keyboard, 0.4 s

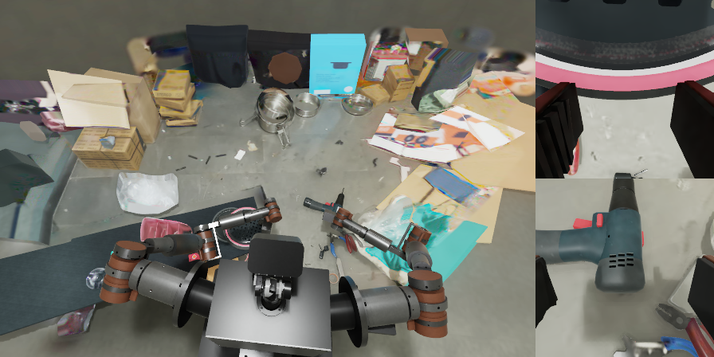R 414 1382 725, 26 74 62, 92 -1 -38, 71. L 32 1354 621, 0 100 1, 21 -1 98, 45. Camera 1540, 2 82 57, 100 -2 0

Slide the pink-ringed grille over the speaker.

L> a20 w4 x1
